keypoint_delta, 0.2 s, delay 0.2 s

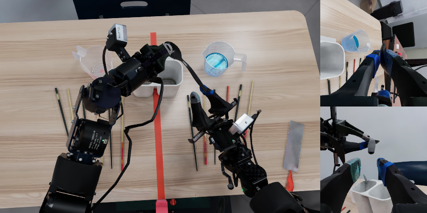R 91 538 195, -51 -46 72, 73 21 65, 22. L 20 505 282, 64 35 69, 51 -86 -4, 5. Camera 754, 1 96 28, 100 -1 0

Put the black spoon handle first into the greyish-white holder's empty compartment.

R518516474500505504509508507 L501498502497506498502496499
